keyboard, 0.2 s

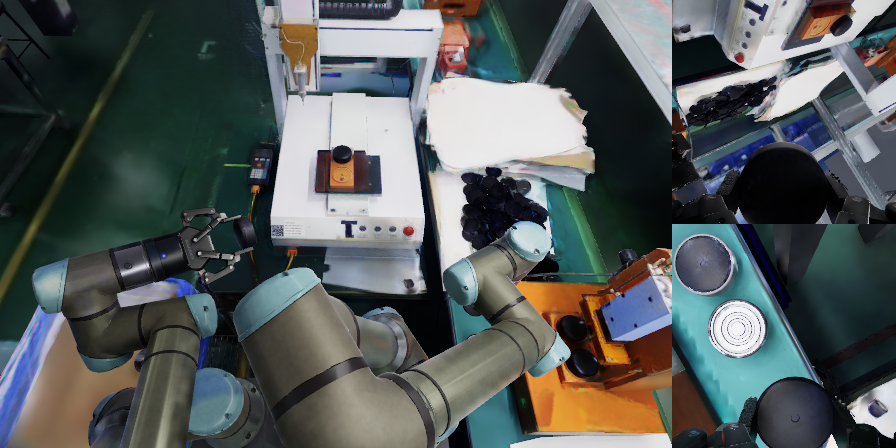R 351 891 344, 0 100 0, -87 0 50, 54. L -176 627 384, 83 26 50, -32 -51 80, 62. Camera 993, 1 84 54, 100 -1 0

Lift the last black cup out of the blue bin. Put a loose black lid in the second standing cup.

R> d13 f28 s43 e15 x41 L> x40
